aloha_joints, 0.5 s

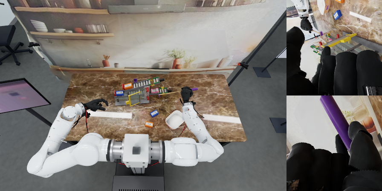R joints -79 -41 55 -80 -102 34 -8, 569 -399 182, 77 -23 -60, -64 -16 -75, 18, tips 13 -129 205, 18 -157 188, -24 -127 100, -12 -128 91, 9 -120 81. L joints 130 -27 -118 -112 -30 -6 -39, 335 252 271, -22 -96 -15, 84 -11 -52, 45, tips -34 115 205, -20 168 200, -28 125 101, -16 123 93, 2 118 87. Camera -164 -33 1264, 53 1 -85, 3 -100 0
[2.261, -0.468, -2.051, -1.951, -0.530, -0.101, -0.675, 0.45, -0.034, 0.115, 0.205, -0.020, 0.168, 0.200, -0.028, 0.125, 0.101, -0.016, 0.123, 0.093, 0.002, 0.118, 0.087, -1.372, -0.709, 0.959, -1.395, -1.774, 0.601, -0.142, 0.19, 0.013, -0.129, 0.205, 0.018, -0.157, 0.188, -0.024, -0.127, 0.100, -0.012, -0.128, 0.091, 0.009, -0.120, 0.081]

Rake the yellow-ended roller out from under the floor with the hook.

[2.068, -0.410, -1.741, -1.960, -0.670, -0.167, -0.666, 0.48, -0.034, 0.116, 0.205, -0.020, 0.167, 0.199, -0.028, 0.125, 0.101, -0.016, 0.123, 0.093, 0.002, 0.118, 0.086, -1.435, -0.553, 1.029, -1.622, -1.521, 0.376, -0.097, 0.00, 0.013, -0.129, 0.205, 0.018, -0.157, 0.188, -0.024, -0.127, 0.100, -0.012, -0.128, 0.091, 0.009, -0.120, 0.081]
